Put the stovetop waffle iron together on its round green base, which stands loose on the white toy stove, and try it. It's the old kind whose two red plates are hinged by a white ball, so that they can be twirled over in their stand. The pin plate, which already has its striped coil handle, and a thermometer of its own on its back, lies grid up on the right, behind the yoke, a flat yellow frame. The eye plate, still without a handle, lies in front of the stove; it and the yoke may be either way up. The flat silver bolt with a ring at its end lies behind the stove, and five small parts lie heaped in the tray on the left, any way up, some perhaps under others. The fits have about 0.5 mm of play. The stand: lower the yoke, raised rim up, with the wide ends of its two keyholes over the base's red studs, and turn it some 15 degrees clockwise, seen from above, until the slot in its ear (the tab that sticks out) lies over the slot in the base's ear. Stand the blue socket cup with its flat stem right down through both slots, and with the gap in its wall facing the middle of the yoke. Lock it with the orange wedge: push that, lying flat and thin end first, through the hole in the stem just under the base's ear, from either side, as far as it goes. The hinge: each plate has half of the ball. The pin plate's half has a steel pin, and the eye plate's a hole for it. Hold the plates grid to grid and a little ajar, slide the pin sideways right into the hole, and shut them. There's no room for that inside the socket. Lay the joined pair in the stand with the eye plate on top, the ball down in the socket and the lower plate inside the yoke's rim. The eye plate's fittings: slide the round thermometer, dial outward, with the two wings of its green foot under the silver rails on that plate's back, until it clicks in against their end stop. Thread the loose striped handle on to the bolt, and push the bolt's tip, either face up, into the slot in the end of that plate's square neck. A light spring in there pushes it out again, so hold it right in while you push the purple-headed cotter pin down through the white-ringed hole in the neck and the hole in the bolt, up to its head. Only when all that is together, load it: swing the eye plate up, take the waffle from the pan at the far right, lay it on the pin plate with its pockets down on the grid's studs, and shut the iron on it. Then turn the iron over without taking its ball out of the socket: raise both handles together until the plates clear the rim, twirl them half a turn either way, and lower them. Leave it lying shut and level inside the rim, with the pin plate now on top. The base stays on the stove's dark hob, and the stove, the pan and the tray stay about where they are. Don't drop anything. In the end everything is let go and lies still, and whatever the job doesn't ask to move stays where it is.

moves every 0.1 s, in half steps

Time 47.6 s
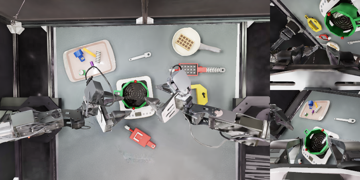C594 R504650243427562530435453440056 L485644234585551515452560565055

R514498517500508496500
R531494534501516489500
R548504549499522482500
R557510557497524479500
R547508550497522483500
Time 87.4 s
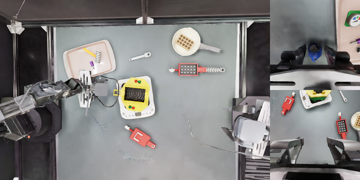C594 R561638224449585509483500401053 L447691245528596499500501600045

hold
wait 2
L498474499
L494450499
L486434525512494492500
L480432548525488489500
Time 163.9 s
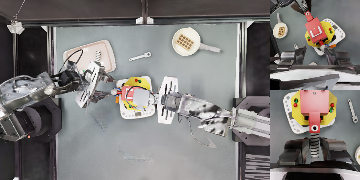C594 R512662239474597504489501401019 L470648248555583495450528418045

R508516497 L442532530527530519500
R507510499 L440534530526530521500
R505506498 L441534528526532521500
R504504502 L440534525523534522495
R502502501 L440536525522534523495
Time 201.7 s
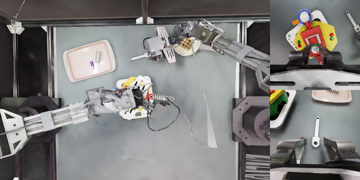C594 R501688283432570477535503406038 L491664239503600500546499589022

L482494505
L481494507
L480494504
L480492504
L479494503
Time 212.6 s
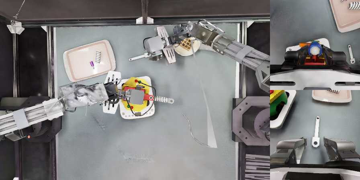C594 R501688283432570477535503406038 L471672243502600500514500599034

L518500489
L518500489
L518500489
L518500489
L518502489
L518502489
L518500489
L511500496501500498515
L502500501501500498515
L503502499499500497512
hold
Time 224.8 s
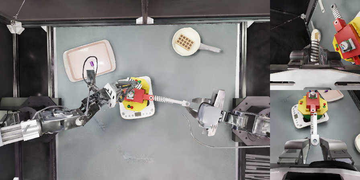C594 R536657233429569518481506402019 L491649251574547549472587459019

L522528457509458484490
L531530453511464485490
L534528456512472488490
L529524465511478490490
L525520474510482492490
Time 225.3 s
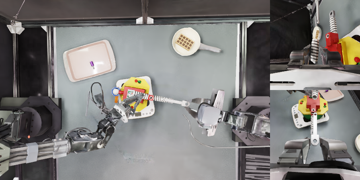C594 R536658233429569517482506402019 L497656241564536567490591461019

L517510486507488494490
L520506496503494497490
L523502502
L525502503501496498490
L524502505
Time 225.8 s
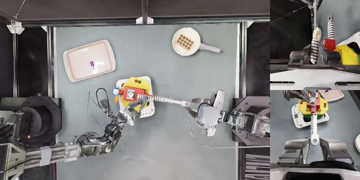C594 R536658233429569517482506402019 L501658239562534570493592462019

L522502506
L520500505503498499490
L519500507
L517498506
L513498506
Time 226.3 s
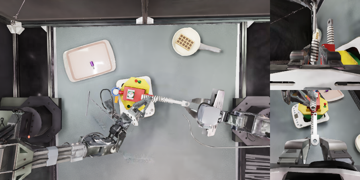C594 R536658233429569517482506402019 L504659238562534571493592462019

L507496508
L504498506
L503496508
L503496508
L503496508
L503496508
L502496505
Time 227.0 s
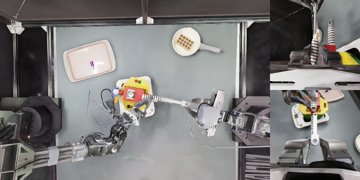C594 R536658233429569517482506402019 L505659239562533571494592462019

L500500504
L501498503
hold
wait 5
L503500497502496496490
L508502493503492497490
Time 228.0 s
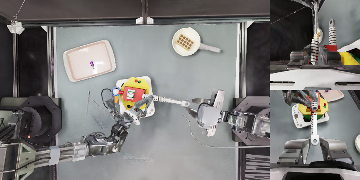C594 R536658233429569517482506402019 L505659240561532573495593463019

L509502491502494496490
L511500485502496496490
L512500484502496496490
L512500484
L509500486
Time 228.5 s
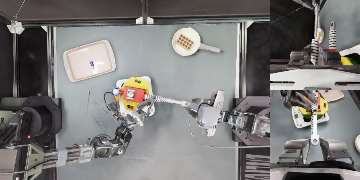C594 R536658233429569517482506402019 L507659239558530576498594465019

L504500491
L502500492
L500500491
L502498492
L501498494
L500498496
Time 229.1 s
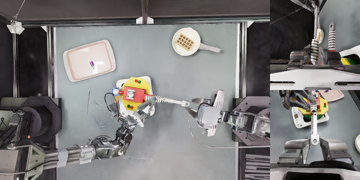C594 R536658233429569517482506402019 L508659238558530576498594465019

hold
hold
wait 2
L504500500501498498490
L507502499
L512500497
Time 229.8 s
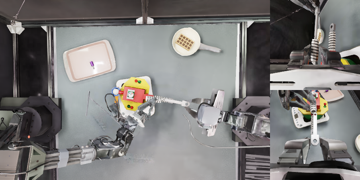C594 R536658233429569517482506402019 L508659237558529576499594465019

L512502497
L514502498
L519502498
L520500496
R497496501 L500500500500500500490
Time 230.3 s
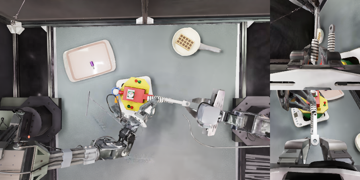C594 R536658233430570518481506402019 L510659238556529577499594465019

R496494500 L500500500
R496494500
R496496500
R496496500 L491500500
R496496500 L484502501
R497496501 L482500501
L486498498499504497490
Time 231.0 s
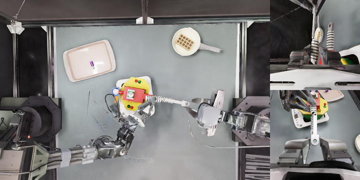C594 R536658233429568517482506402019 L508660238557529577499594465019

L487496499498506495490
L496496498500506496490
L504496500
L512496499
L511498501
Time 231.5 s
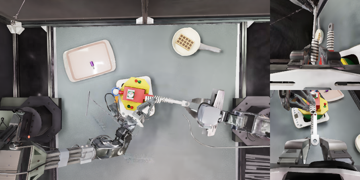C594 R536658233429569517482506402019 L508660237559528575500594465019

L509500500
L504504502
L502504501
L501504503
L501506503
L502504501
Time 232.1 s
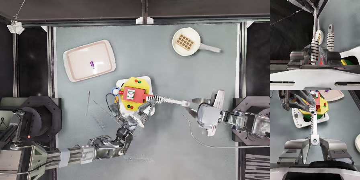C594 R536658233429569517482506402019 L509660237560528575500594465019

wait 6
L492498503
L485496504499498502490
L479494503
L479492503
L486492502
L494492499500498500490
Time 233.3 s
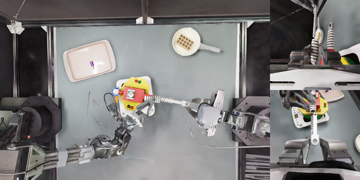C594 R536658233429569517482506402019 L507660237559529575499594465019

L500494500
L506492501
L512492499
L505496498
L501500498
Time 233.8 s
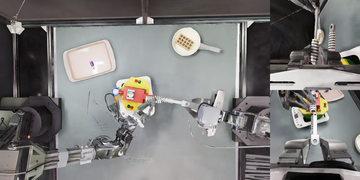C594 R536658233429569517482506402019 L508659237559529576500594465019

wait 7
L503500499
L508500497501498503490
L511500496
L512500497
L513500495
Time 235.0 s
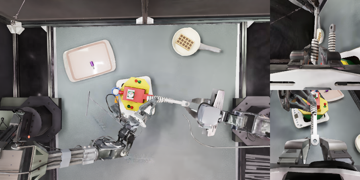C594 R536658233429569517482506402019 L509659238557529577499594465019

L518498495
L519498493
L519498493
L519496491
L518498491
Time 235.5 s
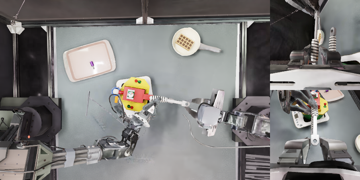C594 R536658233430569517482506402019 L512659238556529578499594465019

L518498491
L522498490
L500500500500500500490
R496496498 L500500500
R495496497
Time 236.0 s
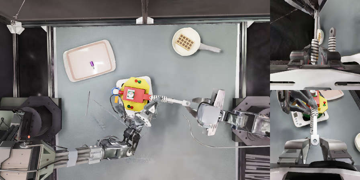C594 R536658233430570518481506402019 L513660238555530578499594465019

R495496497
R495496497 L503498495
L505500494
R497498497 L504500495
R497498497 L505500494499504497490
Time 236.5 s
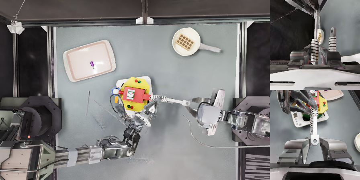C594 R536658233430569518481506402019 L513660238554529579499594465019

R496498498 L505502494
R496498498 L508500493499506497490
R497498497 L508500493499506497490
R495498496 L509498491499508497490
R497498497 L510498489501508498490
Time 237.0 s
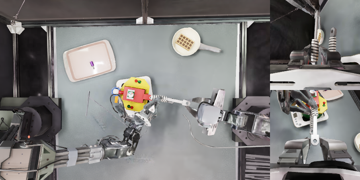C594 R536658233430569518481506402019 L513660239555529578500594465019

R495498496 L510500489501508498490
R495498496 L509496486501508498490
R495498496 L509496484501508498490
R495498496 L508498482501508498490
R495498496 L509498480501508498490
R495498496 L508498482501508498490
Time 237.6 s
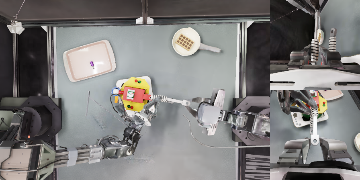C594 R536658233430569518481506402019 L513660239555529578501594465019

R495496496 L509500484501508498490
R495498496 L512498484501508498490
R495498496 L516496483503508499490
R495496496 L522498481502508501490
R495496496 L528496482500508500490
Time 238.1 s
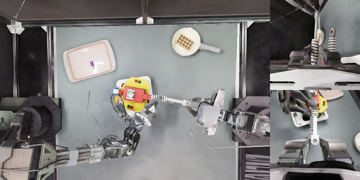C594 R537659233431570518481506402019 L513660239555529578501594465019

R495496496 L529496480501508498490
R493492497 L500500500500500500490
R491492496 L500500500
R491492496
R491492496
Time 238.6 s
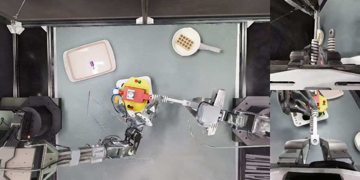C594 R537659233431570518481506402019 L514661239554529579500594465019

R493494497 L502500496
R493492497 L504498495
R493492497 L504500495500504500490
R493492497 L505498494
R493494497 L506498492500506500490
R493494497 L508496493500506500490
R493492497 L509496491500508500490
R493492497 L510496489500508500490
R493494497 L510496487500508500490
R493492497 L510494489500508500490
R493492497 L509492486500508500490
R493492497 L508494484500508500490
R493494497 L508494484500508500490
R493494497 L507494481498508499490
R493492497 L508494484498508499490
